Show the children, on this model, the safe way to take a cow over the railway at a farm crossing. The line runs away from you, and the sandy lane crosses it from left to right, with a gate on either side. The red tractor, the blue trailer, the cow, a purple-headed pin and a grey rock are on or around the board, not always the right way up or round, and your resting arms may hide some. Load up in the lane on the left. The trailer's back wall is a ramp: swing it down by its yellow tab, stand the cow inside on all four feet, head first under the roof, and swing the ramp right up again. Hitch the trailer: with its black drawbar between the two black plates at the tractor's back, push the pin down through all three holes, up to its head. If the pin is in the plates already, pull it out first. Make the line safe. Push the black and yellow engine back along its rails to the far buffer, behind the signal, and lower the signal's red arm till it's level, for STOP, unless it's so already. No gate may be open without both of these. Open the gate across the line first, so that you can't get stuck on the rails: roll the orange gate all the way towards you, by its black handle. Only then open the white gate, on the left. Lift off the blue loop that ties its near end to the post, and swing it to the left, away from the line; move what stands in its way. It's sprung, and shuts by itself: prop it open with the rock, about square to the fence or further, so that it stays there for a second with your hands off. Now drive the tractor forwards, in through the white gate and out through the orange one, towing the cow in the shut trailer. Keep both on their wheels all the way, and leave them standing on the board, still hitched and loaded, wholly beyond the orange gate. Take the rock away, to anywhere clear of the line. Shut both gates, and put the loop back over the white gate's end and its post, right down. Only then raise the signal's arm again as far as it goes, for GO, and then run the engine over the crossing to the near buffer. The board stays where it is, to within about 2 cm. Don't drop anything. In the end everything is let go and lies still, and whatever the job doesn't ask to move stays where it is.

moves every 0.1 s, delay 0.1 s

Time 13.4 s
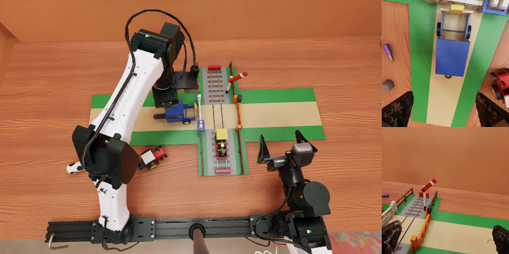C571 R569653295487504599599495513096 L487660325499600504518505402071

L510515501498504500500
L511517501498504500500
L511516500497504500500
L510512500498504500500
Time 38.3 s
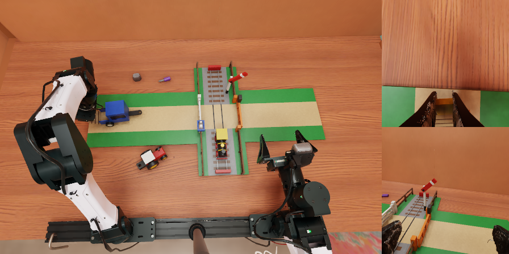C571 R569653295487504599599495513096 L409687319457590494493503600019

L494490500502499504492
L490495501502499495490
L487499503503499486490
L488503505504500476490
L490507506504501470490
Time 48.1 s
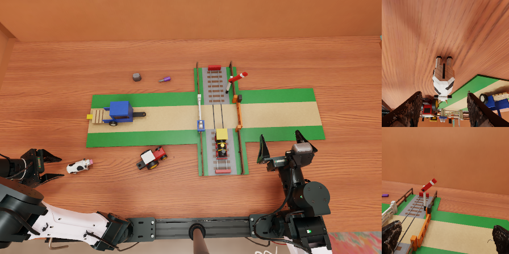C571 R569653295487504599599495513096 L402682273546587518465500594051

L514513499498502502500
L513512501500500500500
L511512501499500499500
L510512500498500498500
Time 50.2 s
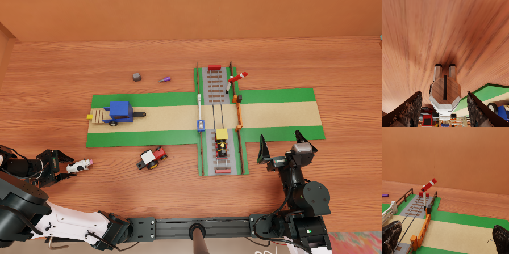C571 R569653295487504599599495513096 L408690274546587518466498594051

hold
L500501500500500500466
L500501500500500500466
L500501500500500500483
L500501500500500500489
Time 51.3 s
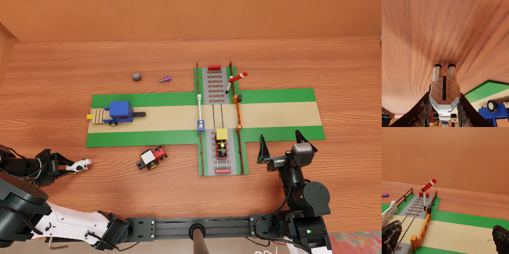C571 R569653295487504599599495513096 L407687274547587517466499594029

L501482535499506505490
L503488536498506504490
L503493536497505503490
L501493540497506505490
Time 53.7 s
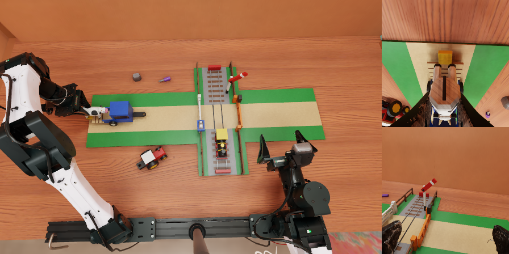C571 R569653295487504599599495513096 L416680323534594501493501600029

L504486499502501504490
L503487499501501503490
L503488499501501503490
L503488501502501504490
L503488500502500504490
L503488500502500503490
L503488499501501503490
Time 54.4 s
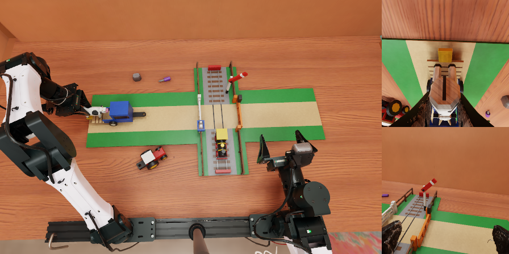C571 R569653295487504599599495513096 L416680323534594502493501600029

L503487499501501503490
L502487500502501504490
L502487501502500504490
L502487500502500504490
L503487500501501503490
L503487499501501503490
L502487501502501504490
L502487501502501504490
L503487501502501504490
L503487501502500503490
L503487500502500503490
L503487500502501504490
L503487500502501504490
L503487499501501503490
L503487499501501503490
L503487501502501504490
L508488501502501504490
L513490501503501503490
L520491499503501503490
L524491499502500503490
L526490499502500502490
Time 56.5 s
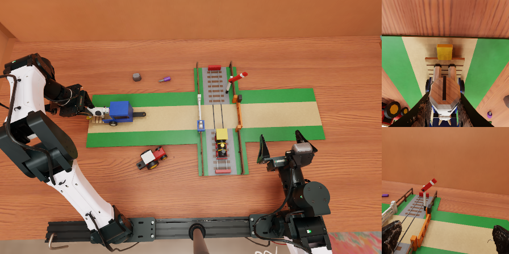C571 R569653295487504599599495513096 L419681323533594502494500600029

L527490500
L527489500
L528489500502499500490
L521488500
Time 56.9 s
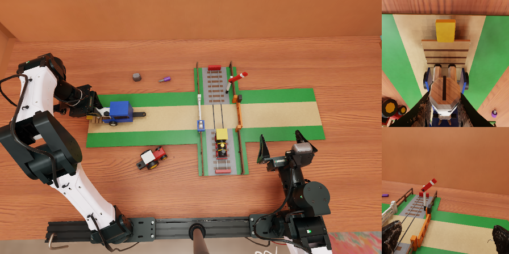C571 R569653295487504599599495513096 L426682323532595502494500600029

L519488500
L518488500
L519488500
L517488500
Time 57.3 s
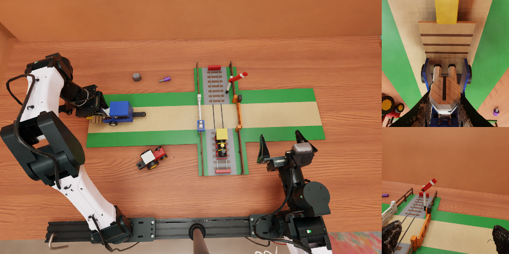C571 R569653295487504599599495513096 L431682323533594502494500600029

L512487500
L508488500
L506491500502500499490
L506494499
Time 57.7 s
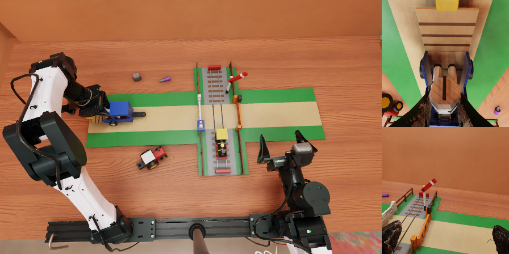C571 R569653295487504599599495513096 L433682323533594502493500600029

L505496499501500498490
L504499498
L504499499
L504499498
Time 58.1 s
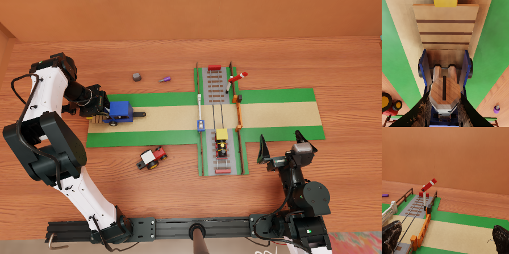C571 R569653295487504599599495513096 L433682324534594503493499600029

L504499498
L504499498
L504499498
L504499498
L504499498
L503498498
L502497499
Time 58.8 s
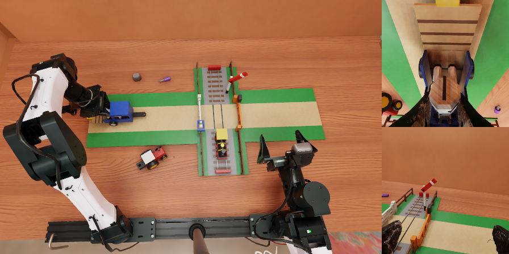C571 R569653295487504599599495513096 L434683323535594502493500600029

L501497500
L501497500
L501497500
L501496500
L501496500
L501496500
L501496500
L501496500
L501496500
L501496500
L500497500
L500497501
L500497501
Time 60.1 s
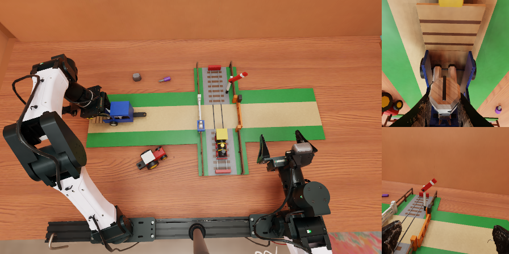C571 R569653295487504599599495513096 L434683323535594502493500600029

L500497501
L500497501
L500497501
L499497501
L500499500500500500514
L500500499500500500514
L493495501500500500510
L486489503
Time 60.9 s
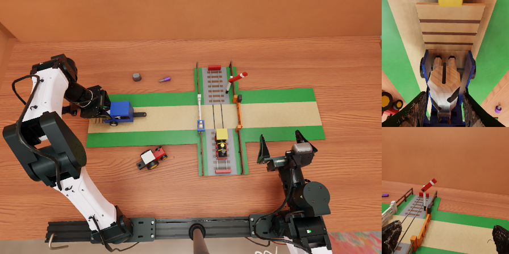C571 R569653295487504599599495513096 L434683323535594502493500600042

L481479505
L475474507
L466485503501501498505
L459497500500501496505
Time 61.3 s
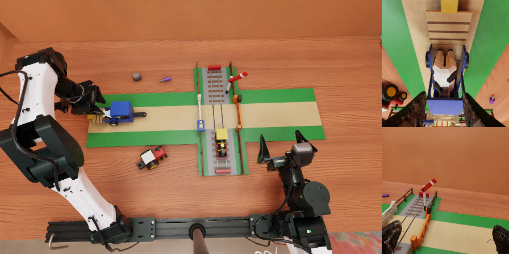C571 R569653295487504599599495513096 L430673323535593504492499600043

L468509500499502496500
L469518501500503496505
L471518503501503496505
L473518504502503496500
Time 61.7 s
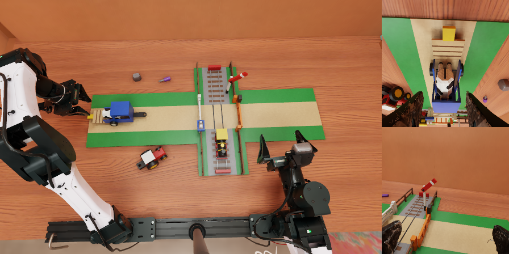C571 R569653295487504599599495513096 L419672322538592505492498600050

L472518502502502496500
L480515501501502497500
L488517502499502497500
L494520502498502497500
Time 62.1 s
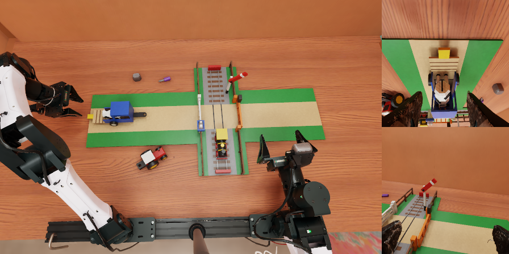C571 R569653295487504599599495513096 L412674322540591508492494600051

L495522502497502496500
L494522501496501497500
L494522501496501497500
L493521501497500497500
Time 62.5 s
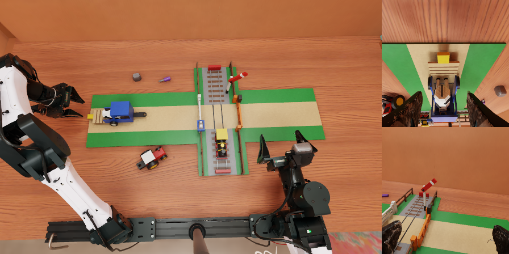C571 R569653295487504599599495513096 L412677322543590507494496600051

L493520501497500498500
L493518500497500498500
L494515501
L494514501
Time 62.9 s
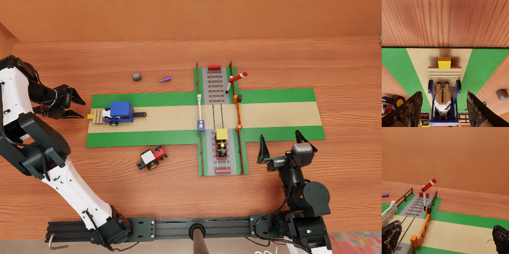C571 R569653295487504599599495513096 L411680322544590505494497600051

L494513501
L495513500
L495513500
L495513500
L495513500
L495513500
L495513500
L495513500
L496511500
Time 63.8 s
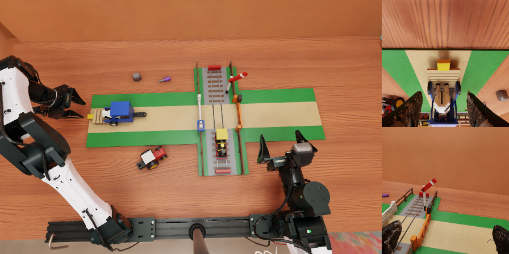C571 R569653295487504599599495513096 L411681323544590505494498600051

L497506500
hold
hold
hold
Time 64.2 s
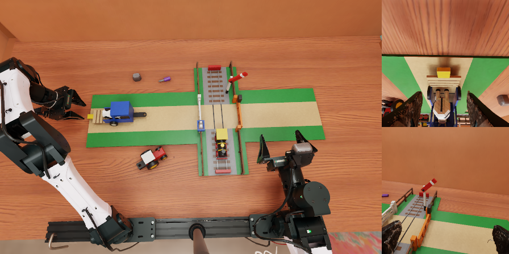C571 R569653295487504599599495513096 L410683323545589504494499600051

hold
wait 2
L506505499
L512508499
L514515497
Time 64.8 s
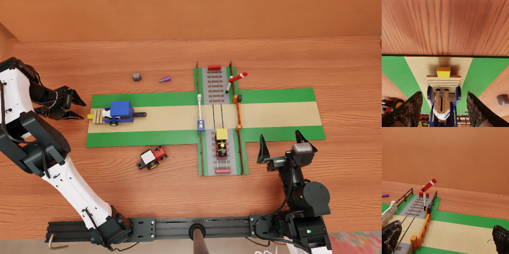C571 R569653295487504599599495513096 L410684322545589504494499600051

L513515496
L512509499
L512505500
L510500501
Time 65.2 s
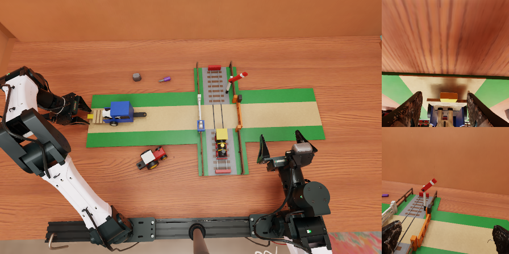C571 R569653295487504599599495513096 L412693321546589502493501600051

L510498501
L509494501
L508491501
L507490502
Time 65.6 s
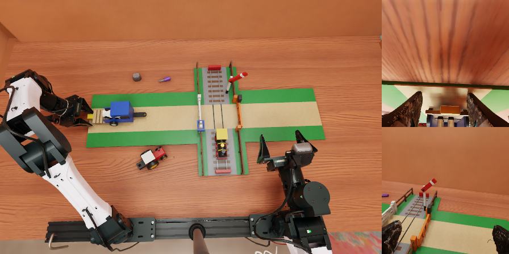C571 R569653295487504599599495513096 L412696321546589502493502600051

L507489503
L507489502501500501460
L507489502502500501460
L506489504502500501480
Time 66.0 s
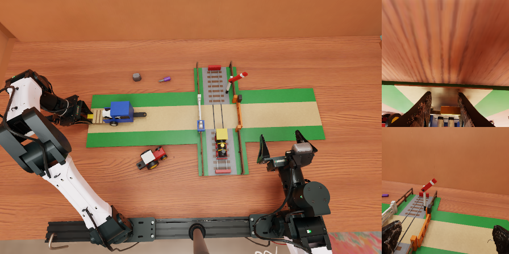C571 R569653295487504599599495513096 L413696321546589502493502600024

L506489503502500501493
L506489504502500501493
L506489504502500501493
L503487502501501510490
L500484500500501518490
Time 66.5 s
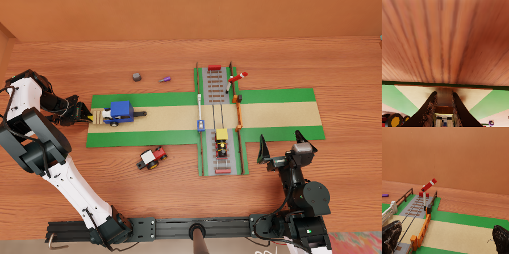C571 R569653295487504599599495513096 L413696321546589502493502600018

L500478499499500527490
L499472498499500533490
L499471497499499536490
L497473495498497537490
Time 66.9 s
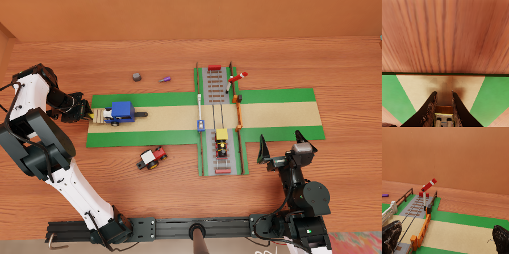C571 R569653295487504599599495513096 L413692322525597501496500600018

L498474493498496537490
L497474493499496538490
L499474493500496539490
L500473493500496540490
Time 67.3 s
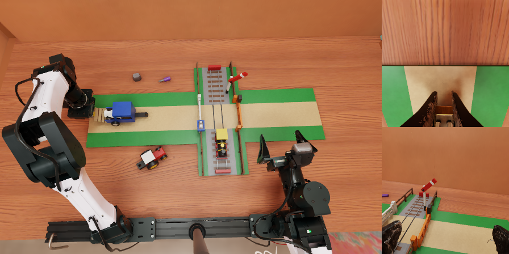C571 R569653295487504599599495513096 L415688322491600499497500600018

L501474493501496540490
L501475494502496541490
L497479493502495531490
L493482493503495520490
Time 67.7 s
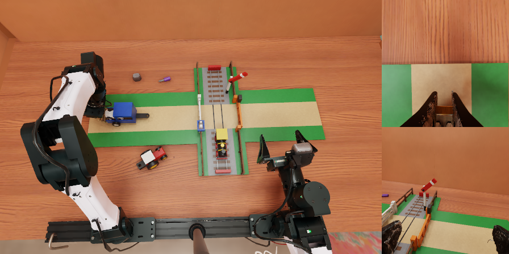C571 R569653295487504599599495513096 L418683322457590498498501600018

L490488496503496510490
L489492498502497505490
L491492498502498504490
L492492499502498504490
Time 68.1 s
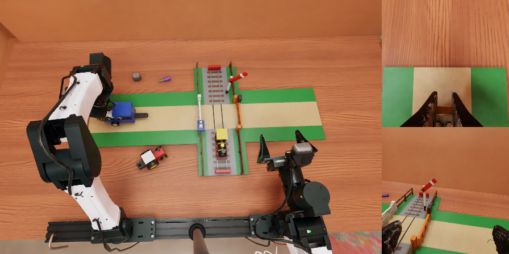C571 R569653295487504599599495513096 L417682322450587497496501600018

L494492500502499504490
L495492500502499504490
L495492500502499504490
L495492500502499504490
L495492500502499504490
L495492500502499504490
L495492500502499504490
L496493500502499503490
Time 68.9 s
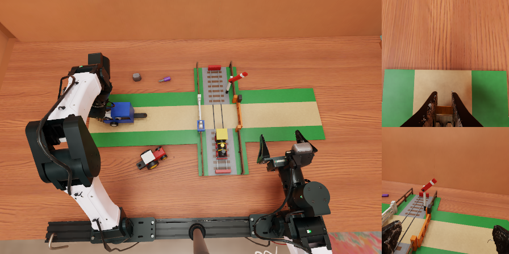C571 R569653295487504599599495513096 L416682322449586497495501600018

L497494500
L498494500
L498494500
L498494500
L498494500
L498494500
L499495500
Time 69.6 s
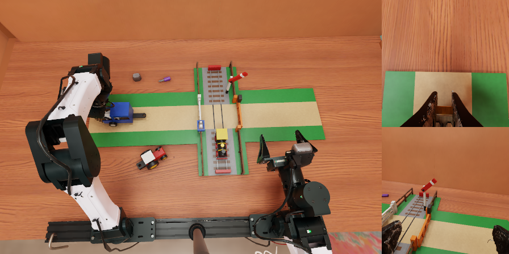C571 R569653295487504599599495513096 L416682322448585496495501600018

L499495500
L500495500
L500496500
L500496500
L500496500
L500496500
L500496500
L500496500
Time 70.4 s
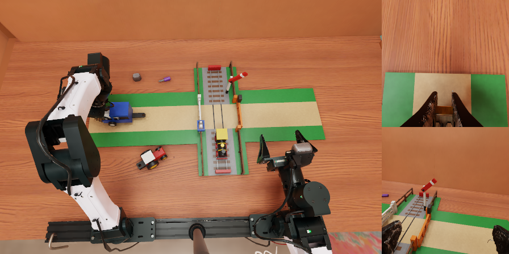C571 R569653295487504599599495513096 L415681322447585497495500600018

L501498499
hold
L501501499499500500528
L501501499499500500528
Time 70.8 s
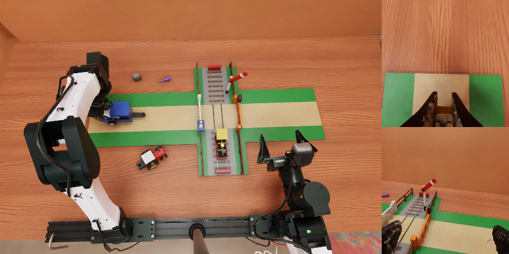C571 R569653295487504599599495513096 L415680322447585498495499600022

L501501499499500500518
L502502499
L502502499
L502502499
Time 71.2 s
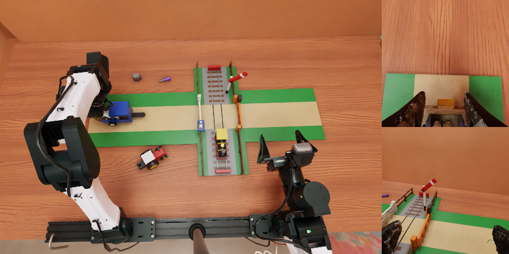C571 R569653295487504599599495513096 L415680322446584498494499600044

L500503499497501491500
L498504499494500484500
L496506501494501475500
L498513506494502468500
L502525504493504462500
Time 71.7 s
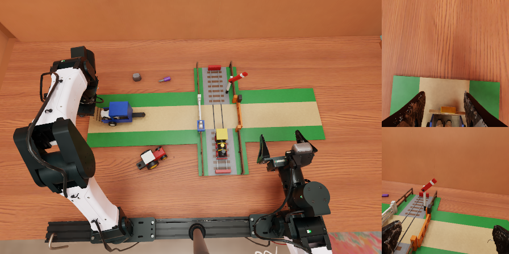C571 R569653295487504599599495513096 L411676321457590495490501600044

L505531505494505458500
L507529506499505456500
L508525508504505455500
L510522509507504458500
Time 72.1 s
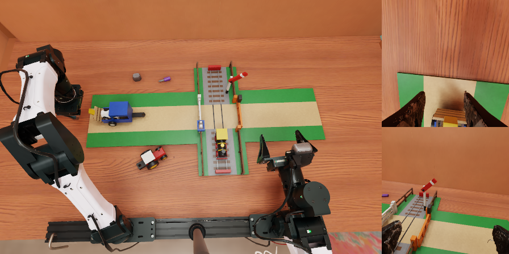C571 R569653295487504599599495513096 L406680319491599490490509599044

L511520510510503461500
L513518511510503466500
L514516511510502470500
L514514511508503478500
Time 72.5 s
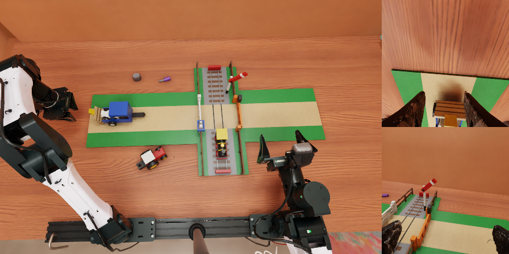C571 R569653295487504599599495513096 L404682319522598498491504600044

L515513509505503484500
L515511508503503488464
L513511507501502490464
L511512506500502491483
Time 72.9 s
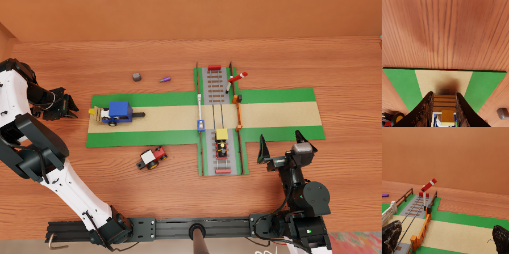C571 R569653295487504599599495513096 L404682320531595504492499600017

L510513505500501492500
L510514504500501492500
L511514504499501492500
L520514504499502492500
L530513504499502493500
L535514502498501492500
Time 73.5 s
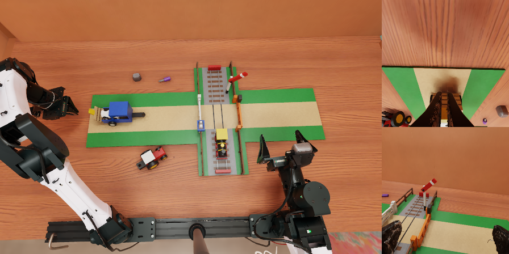C571 R569653295487504599599495513096 L405683321532595504492498600008

L538508503499501493500
L534494504501500494500
L531486503501500494500
L528486504502499494500
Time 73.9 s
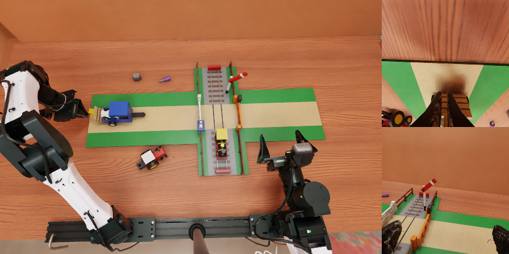C571 R569653295487504599599495513096 L412685320533594501494501600008

L528490505502500494500
L529494504501500494500
L530495503500500493500
L531494503500500493500
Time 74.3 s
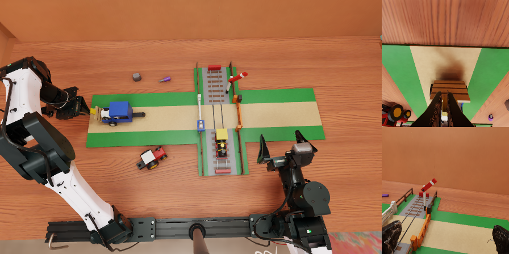C571 R569653295487504599599495513096 L416682321532595502493500600008

L531494503501500493500
L526496503501500494500
L521497503501500494500
L511502504501501494500
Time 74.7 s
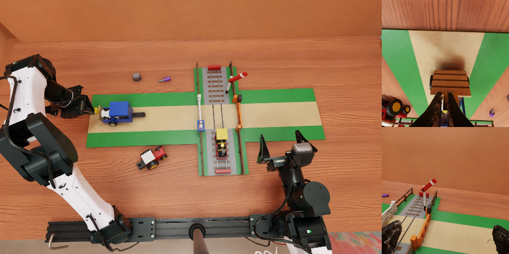C571 R569653295487504599599495513096 L420680321533595502493500600008

L505507504501501494500
L505506505501501494500
L507506505501501494500
L507506505501501494500
L507506505501501494500
L507506505501501494500
L507506505501501494500
L507506505501501494500
L507506505500501494500
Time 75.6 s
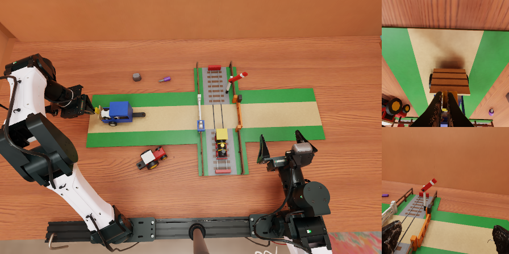C571 R569653295487504599599495513096 L421679321533594503493499600008

L505507504500501495500
L504506502499501497500
L503504501
L502504501
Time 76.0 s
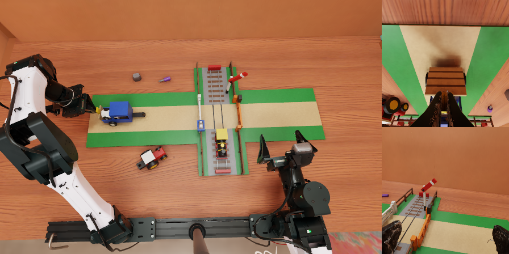C571 R569653295487504599599495513096 L421680322536593504494498600008

L502504500
L502505499
L502505499
L502504499
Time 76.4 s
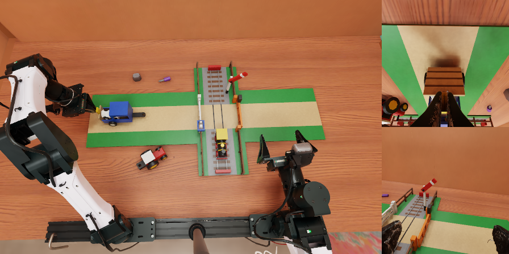C571 R569653295487504599599495513096 L421680323536593504494498600008

L502502499
L502502499
L502502499
L502502499
L502502499
L502502499
L502502499
L502502499
L502502499
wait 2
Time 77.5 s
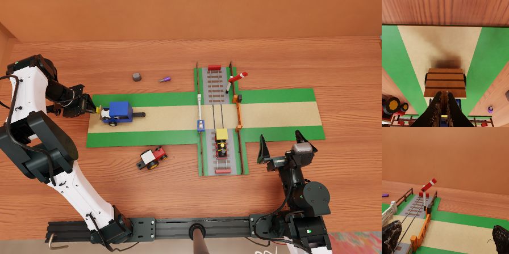C571 R569653295487504599599495513096 L422681323537593503494499600008

hold
L494492498499500501500
L487483497499500503500
L497474490501506505500
L508470481502513507500
L528474469503522510513
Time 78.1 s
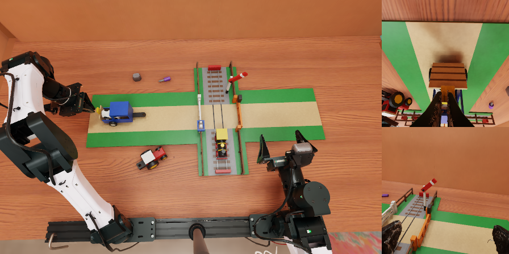C571 R569653295487504599599495513096 L421677321538592500496501600008

L541475461507528513513
L551479458509533515516
L551484455508534515510
L548488453508533515514
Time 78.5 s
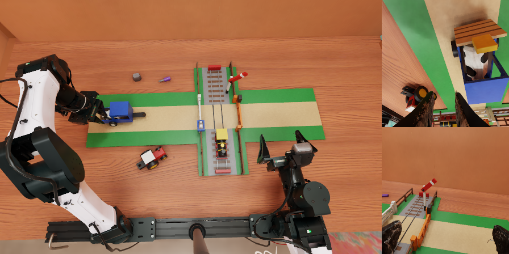C571 R569653295487504599599495513096 L437671309530595495524497597027

L547490454508532514510
L547490455509531514515
L547490456509531513510
L545494457510530513513
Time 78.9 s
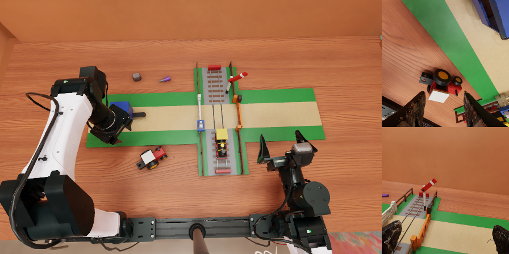C571 R569653295487504599599495513096 L457668295518598495558494581046

L543499459510528513509
L525516472507519511506
L508531485503510509500
L495527493500502508500
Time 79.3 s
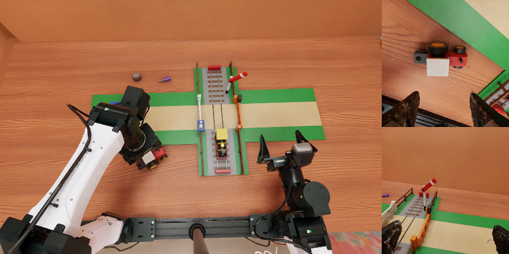C571 R569653295487504599599495513096 L473667284509600499581493559057

L493516493500500506500
L494507497501499505500
L494505497501499504500
L495504497501499504500
